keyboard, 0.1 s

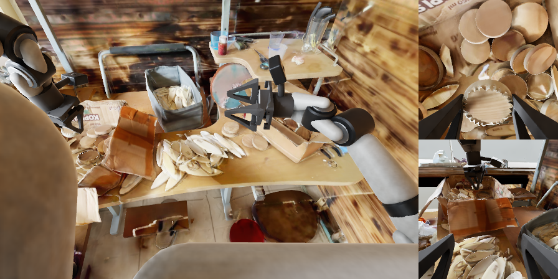R 54 286 398, -99 7 14, 13 -7 99, 69. L -360 372 406, 0 99 16, 96 5 -27, 48. Base. Camera 483, 1 71 70, 100 -1 0

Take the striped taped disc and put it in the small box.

R> a4 f1 s3 i1 q1 L> d3 r7 s2 l2 x45
